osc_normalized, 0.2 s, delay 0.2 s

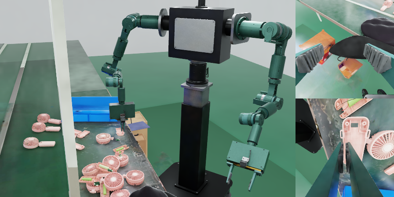R 296 -332 89, 0 1 -100, 71 -71 0, 5. L 560 469 165, 75 1 -66, 2 -100 0, 80. Base. Camera 1632 748 911, -78 -52 -34, -56 83 0

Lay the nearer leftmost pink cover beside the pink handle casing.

[-0.045, 0.074, -0.102, 0.007, 0.010, -0.040, 1.00, 0.000, 0.000, 0.000, 0.000, 0.000, 0.000, -1.00, 0.000, 0.000, 0.000]
